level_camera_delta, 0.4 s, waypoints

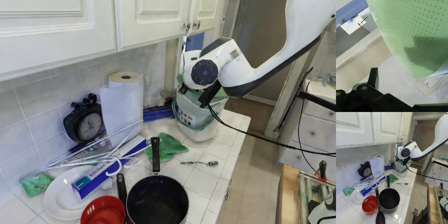R 115 295 790, 3 40 92, -54 78 -33, 83. Camera 592, 3 51 86, 100 -7 0

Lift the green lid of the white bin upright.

R568395524495505509500
